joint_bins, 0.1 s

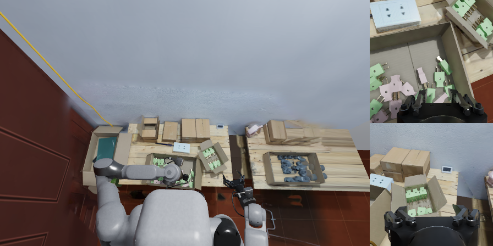R joints -124 67 71 135 30 -27 -27, 292 -336 198, 78 21 -60, 26 -97 -1, 88. L joints 8 -63 54 -122 -137 17 -84, 270 -53 119, 10 -23 -97, -32 -93 19, 42. Camera 79 -49 1316, 44 0 -90, 3 -100 1

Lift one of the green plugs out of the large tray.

128 128 128 128 128 128 128 255 127 125 131 131 130 126 130 117
